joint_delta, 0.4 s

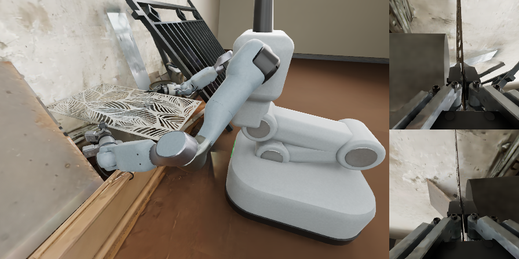R joints -12 41 -54 68 154 -12 -35, 691 -190 401, 80 60 3, 4 0 -100, 3. L joints 28 -44 20 -58 -134 33 30, 688 225 400, 73 -68 3, -3 1 100, 3. Camera 0 819 860, 26 -80 -55, -95 -31 0

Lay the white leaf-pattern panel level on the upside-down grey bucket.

R472526554458476469523497 L469486551539488501517497
